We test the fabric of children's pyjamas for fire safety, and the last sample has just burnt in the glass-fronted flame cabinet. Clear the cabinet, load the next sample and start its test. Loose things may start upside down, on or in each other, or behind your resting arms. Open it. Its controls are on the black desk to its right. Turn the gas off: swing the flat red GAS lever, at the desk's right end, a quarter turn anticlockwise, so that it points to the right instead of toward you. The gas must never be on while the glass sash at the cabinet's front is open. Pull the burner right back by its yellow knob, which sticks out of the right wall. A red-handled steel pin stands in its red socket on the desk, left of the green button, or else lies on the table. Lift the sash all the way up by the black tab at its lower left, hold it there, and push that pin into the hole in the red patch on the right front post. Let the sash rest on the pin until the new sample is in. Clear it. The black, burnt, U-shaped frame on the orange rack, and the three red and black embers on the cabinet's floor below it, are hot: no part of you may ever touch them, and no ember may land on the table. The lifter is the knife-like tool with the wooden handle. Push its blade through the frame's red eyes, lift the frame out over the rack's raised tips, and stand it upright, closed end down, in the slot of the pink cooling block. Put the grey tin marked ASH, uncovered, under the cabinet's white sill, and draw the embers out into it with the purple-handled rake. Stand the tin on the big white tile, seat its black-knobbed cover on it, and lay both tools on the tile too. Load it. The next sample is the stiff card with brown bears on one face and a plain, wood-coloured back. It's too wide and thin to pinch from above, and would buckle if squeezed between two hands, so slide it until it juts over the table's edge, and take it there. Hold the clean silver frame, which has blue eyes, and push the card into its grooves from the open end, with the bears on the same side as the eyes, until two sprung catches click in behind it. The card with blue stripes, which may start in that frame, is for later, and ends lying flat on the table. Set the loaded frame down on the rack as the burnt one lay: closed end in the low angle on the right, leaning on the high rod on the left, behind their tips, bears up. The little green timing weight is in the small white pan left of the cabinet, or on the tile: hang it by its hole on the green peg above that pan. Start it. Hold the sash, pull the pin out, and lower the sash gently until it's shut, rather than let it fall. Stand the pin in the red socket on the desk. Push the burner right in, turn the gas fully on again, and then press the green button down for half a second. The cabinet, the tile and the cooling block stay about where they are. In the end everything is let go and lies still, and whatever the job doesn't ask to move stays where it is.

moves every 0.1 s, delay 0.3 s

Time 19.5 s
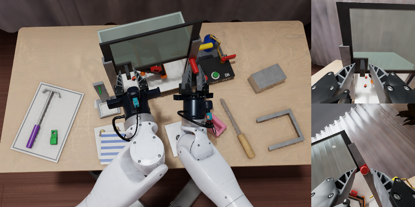C571 R529689340501458591584550522035e567699216 L479677330474520595596500526035e444698221

hold
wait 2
R501504486 L503497486
R502507472 L506494472
R508514463496499498500 L504501464499506500500
R513518461493498495500e520495456 L498510462497510500500
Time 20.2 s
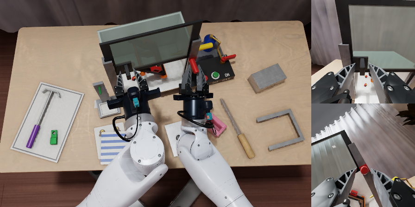C571 R529689339501458591584550522035e568699214 L479678329474521594596500527035e443698219

R526527462486494488500e542483452 L481527464494516501500e440491452
R536535463480491484500 L472539466492523501500e414471446
R542535462479490481505 L461544466492523503500
R540534462478489480505 L460544466493523504500
R540535462478489480506 L461544466492522505500
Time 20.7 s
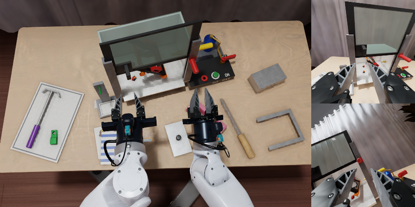C571 R537699322491473596588544521035e581694197 L479685312494527596600499506035e428695204

R539534462478488480500 L463544467492522506500
R539536463478488480500 L471536475494518505500
R538535463478488480500 L477529481495513504500
R530530468481490483500 L489515490497506502500
R521524474485491487500 L495507496499502502500
